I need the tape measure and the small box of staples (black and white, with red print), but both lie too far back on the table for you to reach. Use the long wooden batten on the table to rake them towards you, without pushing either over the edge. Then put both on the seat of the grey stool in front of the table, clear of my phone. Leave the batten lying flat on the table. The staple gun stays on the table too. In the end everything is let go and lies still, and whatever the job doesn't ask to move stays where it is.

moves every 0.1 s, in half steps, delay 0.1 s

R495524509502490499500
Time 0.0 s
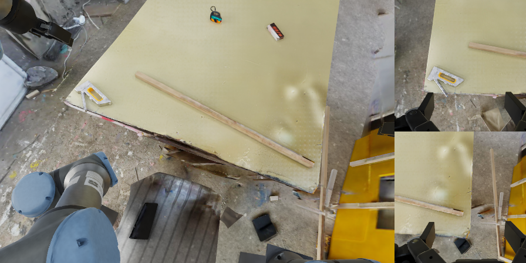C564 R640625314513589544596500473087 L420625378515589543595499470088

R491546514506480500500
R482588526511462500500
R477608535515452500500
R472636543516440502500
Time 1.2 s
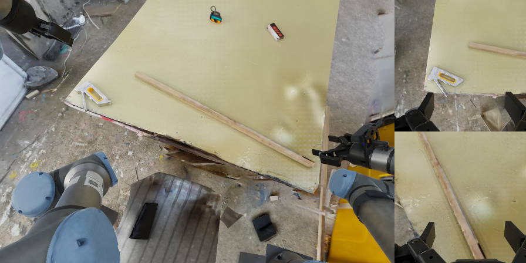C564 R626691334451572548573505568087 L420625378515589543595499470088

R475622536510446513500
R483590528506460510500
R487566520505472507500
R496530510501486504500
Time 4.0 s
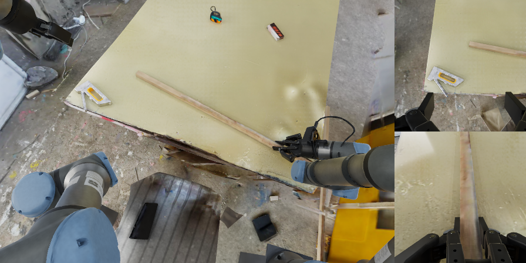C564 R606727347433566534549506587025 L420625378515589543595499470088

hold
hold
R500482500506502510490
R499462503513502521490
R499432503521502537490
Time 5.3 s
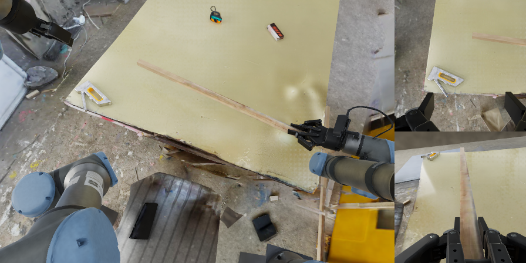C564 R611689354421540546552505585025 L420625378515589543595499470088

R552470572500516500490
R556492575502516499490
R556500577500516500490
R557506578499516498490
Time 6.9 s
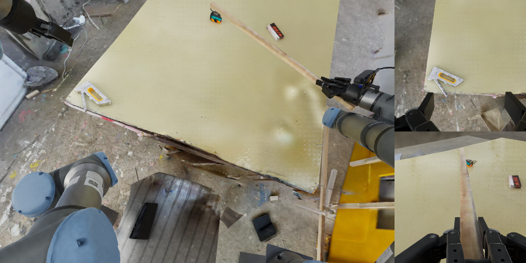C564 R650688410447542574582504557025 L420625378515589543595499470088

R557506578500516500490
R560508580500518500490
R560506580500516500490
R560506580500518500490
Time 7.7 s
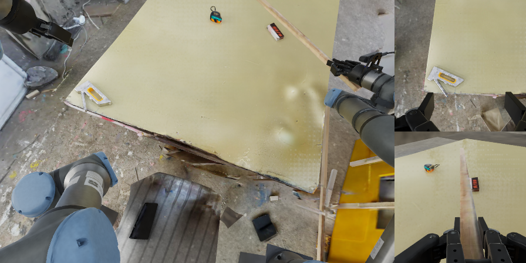C564 R673690440466543584593502537025 L420625378515589543595499470088

R559508582500518500490
R553506574500516500490
R546506568500514500490
R533506549500510500490
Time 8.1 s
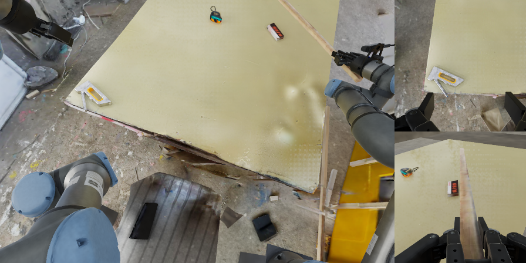C564 R681690452473543586596502529025 L420625378515589543595499470088

R526506537500508500490
R511504517
R505502507
hold
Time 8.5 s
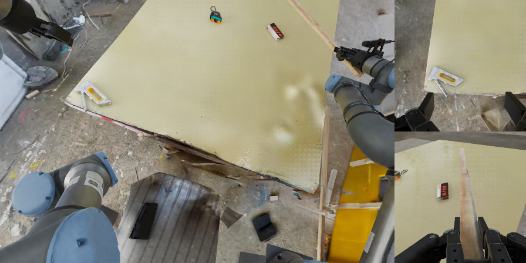C564 R685691457476543587597502525025 L420625378515589543595499470088

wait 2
R496524501
R494548502
R490582502
R487596501498498501490
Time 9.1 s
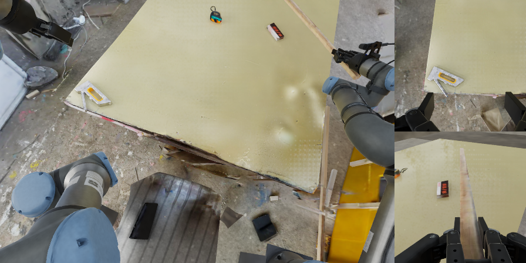C564 R684698457476542587597502525025 L420625378515589543595499470088

R486606501
R486608501
R490598502483498494490
R494594500466498490490
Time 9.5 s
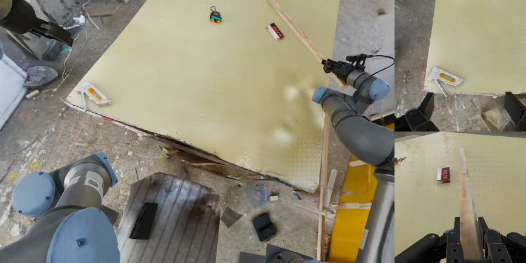C564 R681717457475545586596503526025 L420625378515589543595499470088

R496576500456496487490
R494558500461496490490
R486532501476492493490
R477518503488488496490
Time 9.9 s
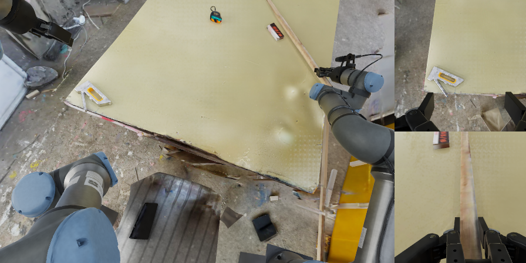C564 R680729457477566571596503528025 L420625378515589543595499470088

R471506503496484500490
R467504503497482499490
R462506498497482499490
R459506495500480500490
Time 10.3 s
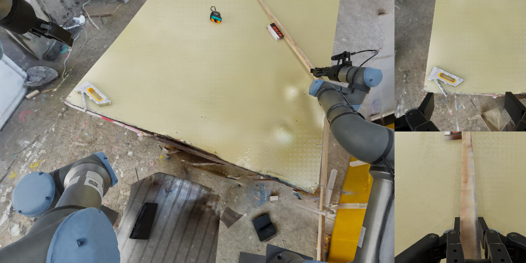C564 R674730457470568567592503538025 L420625378515589543595499470088

R459502488499480503490
R458496487501478502490
R456496481501478502490
R458494480501478502490
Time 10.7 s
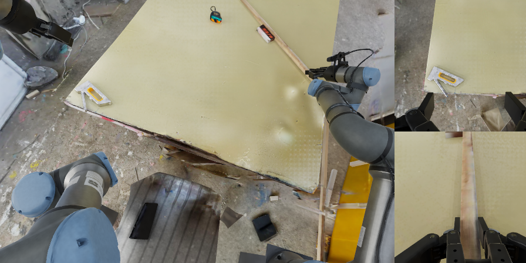C564 R667731455461568563587504550025 L420625378515589543595499470088

R457494474501480502490
R458494471500480500490
R456494466500480500490
R457492463500480500490
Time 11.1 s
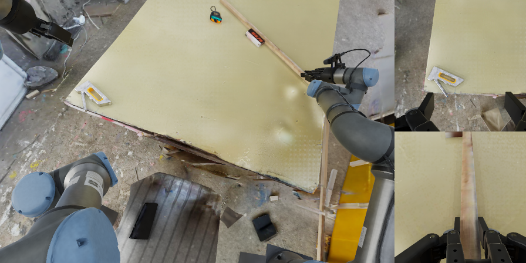C564 R659730449453568557580504560025 L420625378515589543595499470088

R457492457501482502490
R458492454501482502490
R457492451501484502490
R456492449500484500490
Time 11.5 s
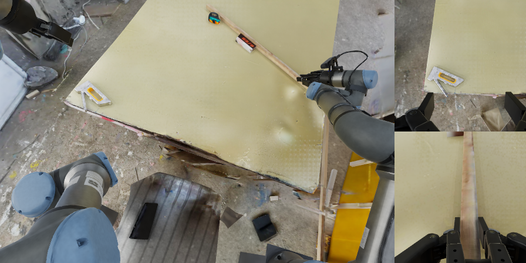C564 R652730441447567551573505569025 L420625378515589543595499470088

R454492443502484499490
R454492439503484501490
R452492433501484502490
R453492430501486502490
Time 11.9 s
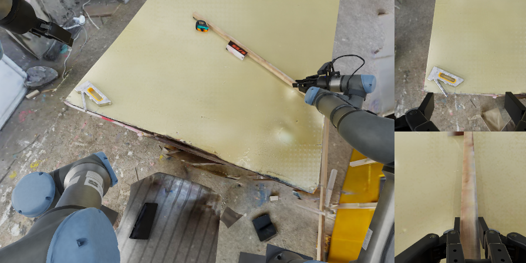C564 R643729428441567546565505576025 L420625378515589543595499470088

R451490427500488500490
R452492422500488500490
R450490419500490500490
R449490415503490501490
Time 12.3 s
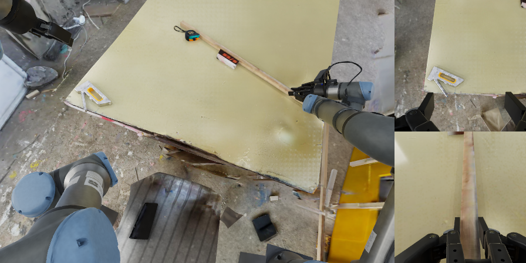C564 R635728416438567542560506580025 L420625378515589543595499470088

R445490410503492501490
R444490408501490502490
R442490403500492500490
R442490398500492500490
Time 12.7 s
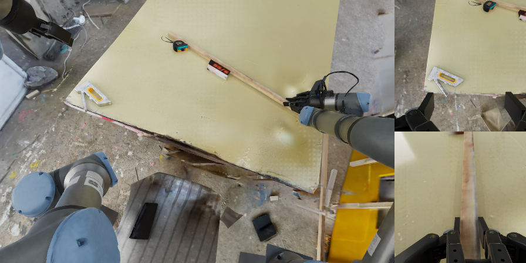C564 R626727399436566539556506583025 L420625378515589543595499470088

R437490391
R437490390
R437490390
R442490396500498500490
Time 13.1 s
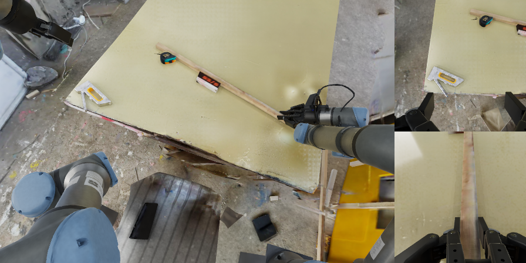C564 R614725379435566538554506584025 L420625378515589543595499470088

R455494419
R466496441
R487498477500504500490
R500500500500506500490
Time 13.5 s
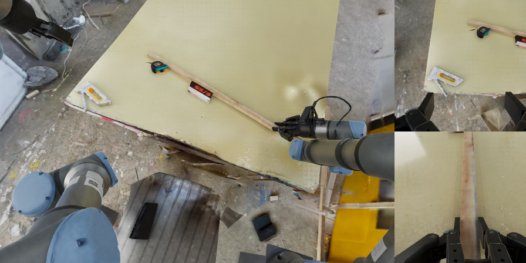C564 R608725367435566537554506584025 L420625378515589543595499470088

R513504523500512500490
R517508526500514500490
R519508527499516498490
R519506527499514498490
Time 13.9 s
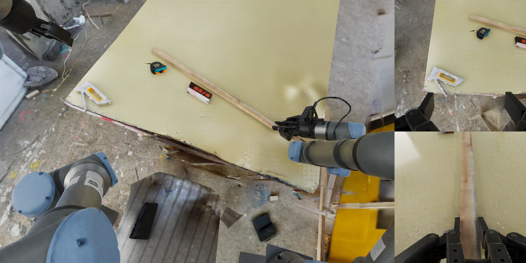C564 R610725371438566542560506580024 L420625378515589543595499470088

R515506522499512498490
R511506517500510500490
R506504509
R502502506
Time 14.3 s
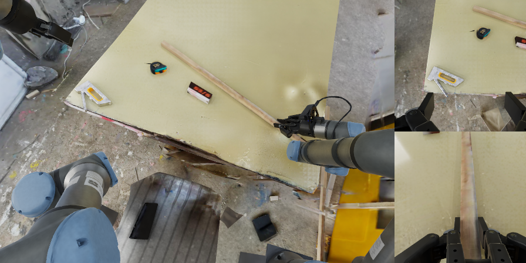C564 R612726375441567546565505575024 L420625378515589543595499470088

hold
hold
hold
hold
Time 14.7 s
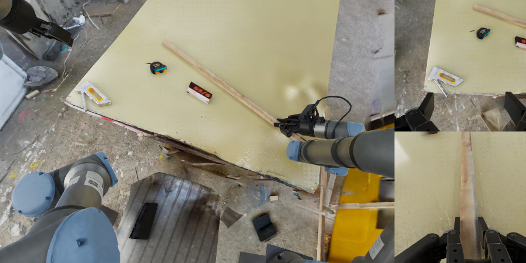C564 R612726375441567546565505575024 L420625378515589543595499470088

R500500500500500500540
R500498500500500500540
R495474504500500500540
R492452507500500500540
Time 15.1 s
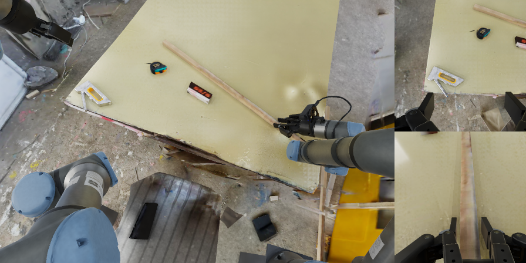C564 R612724375441567546565505575052 L420625378515589543595499470088

R473422519499500496540
R458412525496498495529
R417432541488496485517
R391462552481492480500
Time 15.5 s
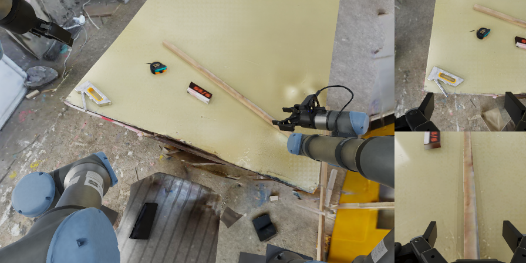C564 R605712379443570543565506576087 L420625378515589543595499470088

R363490561478492472500
R364494563477490470500
R361498562477492470500
R361496562477490470500
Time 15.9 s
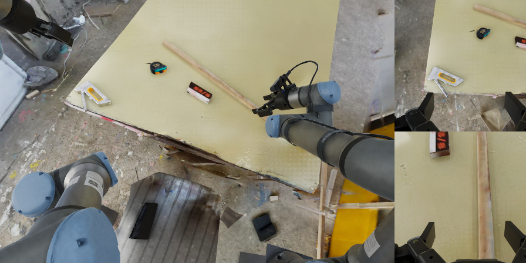C564 R580711390455585529561505579087 L420625378515589543595499470088

R360500560477490470500
R360500560477490468500
R363500561477492468500
R363500561479492468500
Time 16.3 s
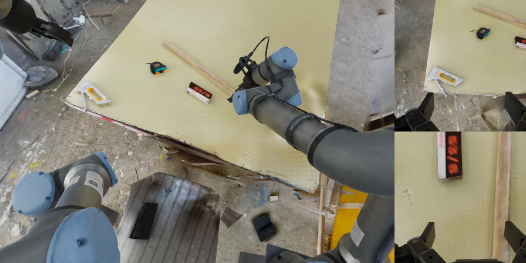C564 R555711401472595514558506581087 L420625378515589543595499470088

R376502556480492471500
R386502550483492474500
R419502534488494481500
R439502524492494486500
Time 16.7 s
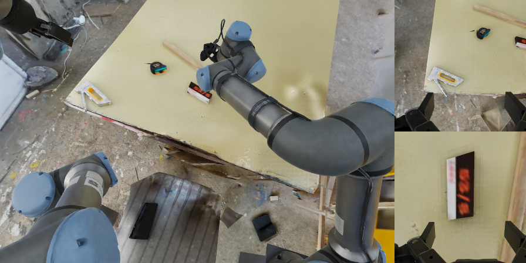C564 R534711411487599502555505584087 L420625378515589543595499470088

R474502510495498493500
R487502505
hold
hold
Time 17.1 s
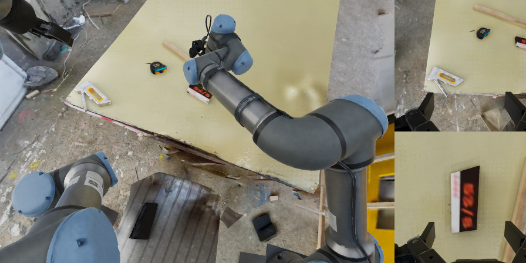C564 R531711412490600500554505584087 L420625378515589543595499470088

hold
R492522501500502500491
R484542502500504500491
R475570503500506500491
R473584502
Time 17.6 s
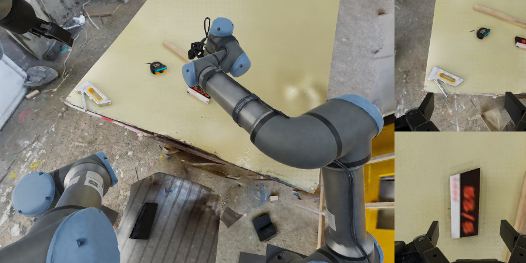C564 R528717413490600500556505583078 L420625378515589543595499470088

R481576501
R489562500
R496542500
R496536500
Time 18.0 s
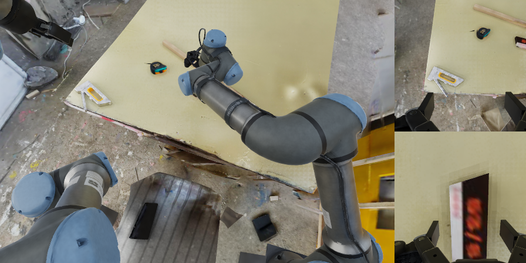C564 R526729413490600500557505582078 L420625378515589543595499470088

R497520499500502500460
R499510498500502500460
R501504497500500500460
R499502498499500498460
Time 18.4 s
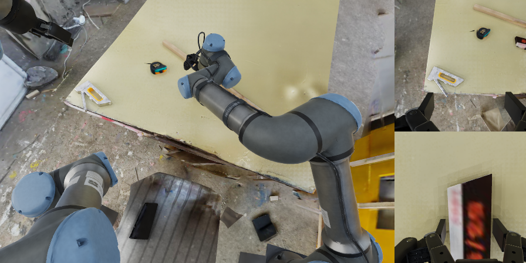C564 R525731413490600500557505582052 L420625378515589543595499470088

R499502498499500498460
R499502498499500498460
R499502498500500500460
hold
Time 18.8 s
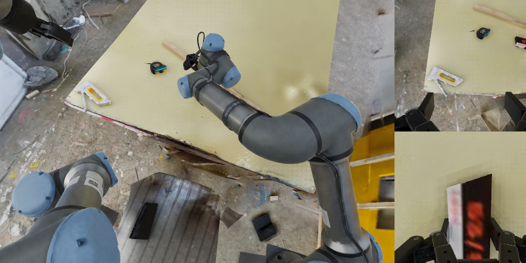C564 R525730413491600500558505582052 L420625378515589543595499470088

R500478496
R500454494
R499412486
R496386480
R495384439503496501490
R496404403503494501490
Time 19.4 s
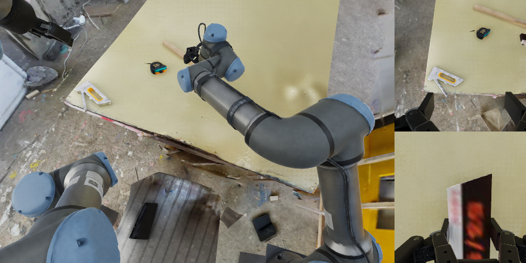C564 R525714409491600500557505582052 L420625378515589543595499470088

R494446365502492499490
R493470358502492499490
R492494350502490499490
R492496350504490500490
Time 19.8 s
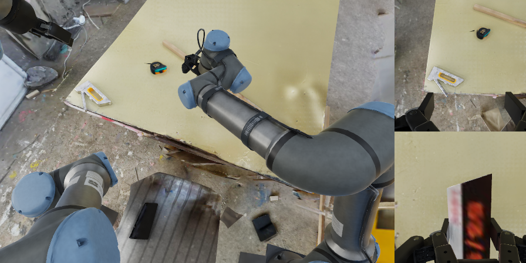C564 R524707383491600500553505585052 L420625378515589543595499470088

R492500350504490500490 L509516512498508501500
R494500350504490500490 L519530525496514501500
R495500351503490501490 L534560547493526503500
R494500350503490501490 L543574560490534502500
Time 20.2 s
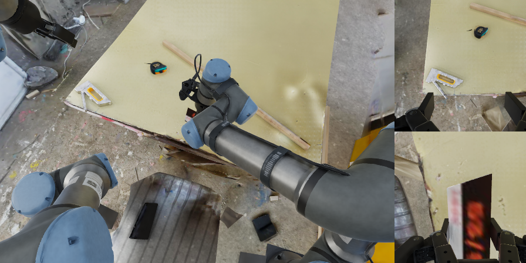C564 R523708356491600502547503588052 L423630382517590540593499463088

R492500350503490501490 L553594574488542503500
R494502350502490499490 L557600578489546504500
R494502350502490499490 L561606583490548506500
R494502350502490499490 L560606581490548506500
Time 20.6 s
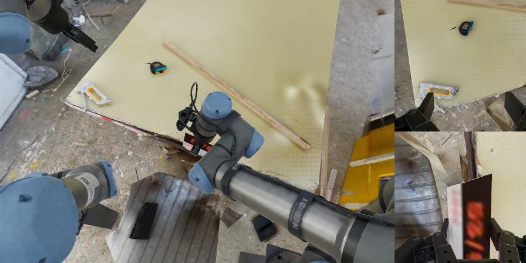C564 R522708329491600502542502591052 L433648396524593528579497439088

R493514352504490500490 L559602584490546508500
R494526354504490500490 L559602584490546508500
R496560370503492501490 L560604586491548510500
R495584386501492502490 L559604584491548510500
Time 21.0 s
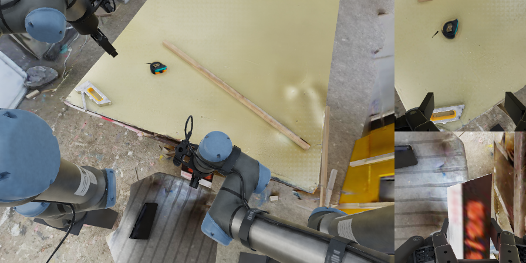C564 R521713303491599503536500593052 L444666411526596514558496419088

R498620423 L559604584494548511500
R498636447 L559604584494548511500
R502640471 L559604584494548511500
R502634478 L559602584494546511500
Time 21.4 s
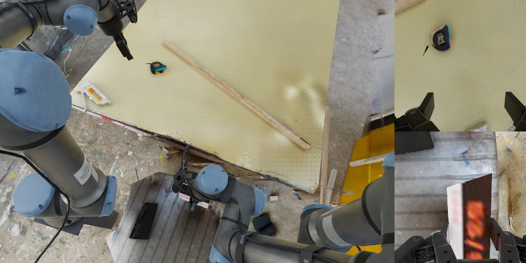C564 R520736291490599503534501594052 L454685426522598503531496405088

R501606487 L559604582496546510500
R501584491 L559604582496546512500
R500552496 L551594574498542512500
R504542499 L546582568498538512500
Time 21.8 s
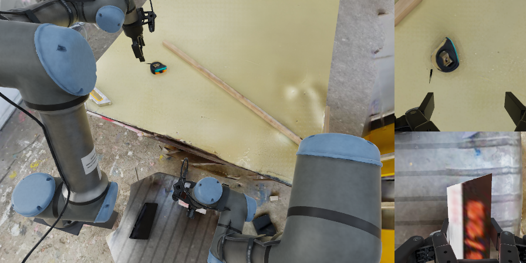C564 R520753290490599503534501594052 L465703441514599495504495400088

R502520499502500499521 L532560548499528507500
R502510499502500499521 L525546535500520504500
R500500500500500500521 L513522516501510502500
R502500499500500500515 L507510508
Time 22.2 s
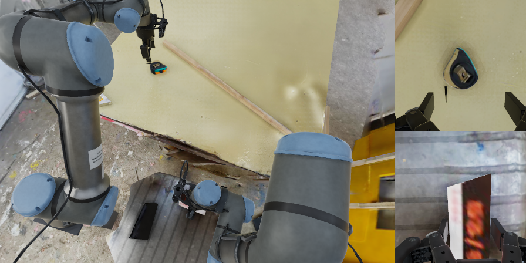C564 R520755289490599504535500594070 L469712448510599493490494401088

hold
hold
hold
hold
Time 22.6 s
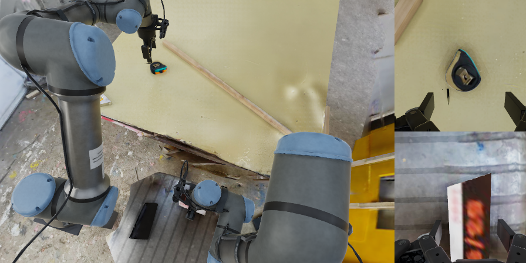C564 R520755289490599504535500594072 L470712448510599494489495401088

R500476500 L504518500
R500452500 L511534500
R501410502 L517558500
R503388501 L518568497498502501500
R533374513 L516570496
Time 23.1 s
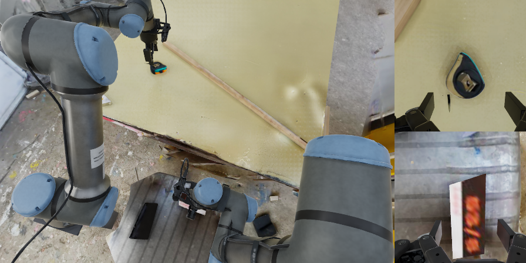C564 R521742289491600504535500594072 L472720448510599494489495401088

R563378522 L511564496
R607404535 L507550495
R623428539 L502540495
R640452543 L502530495
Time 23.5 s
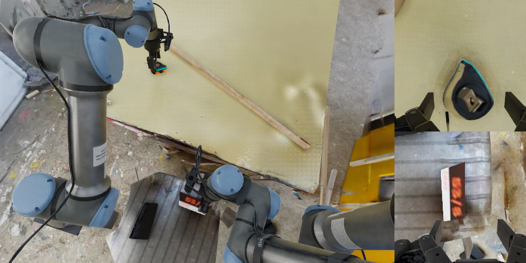C564 R536724295490599504535500594072 L474730448509599493488494401088

R640454543 L502528495
R640456543 L501518497500500500460
R640456543 L501508497500500500460
R640458543 L499502498500500500460
